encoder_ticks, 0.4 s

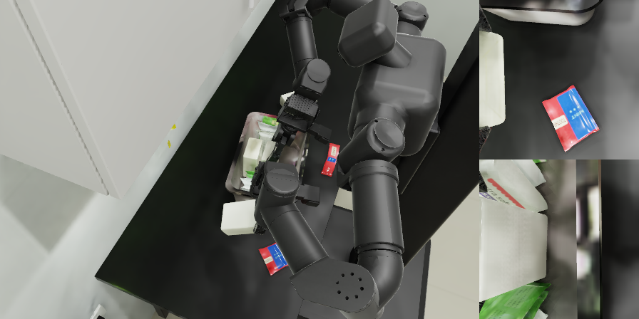R joints 85 -159 -54 -136 34 28 71, 270 10 106, 29 4 -96, -13 99 0, 91. L joints 68 74 50 -149 -36 -25 -72, 214 277 165, 14 -4 -99, -29 95 -8, 84. Camera 59 803 1167, 23 -55 -80, -92 -39 1
3018,244,1437,502,2440,2370,2851,91,2824,2891,2620,353,1643,1761,1224,84

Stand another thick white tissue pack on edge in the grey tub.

2990,267,1411,468,2415,2358,2869,91,2767,3031,2671,378,1925,1823,1148,63
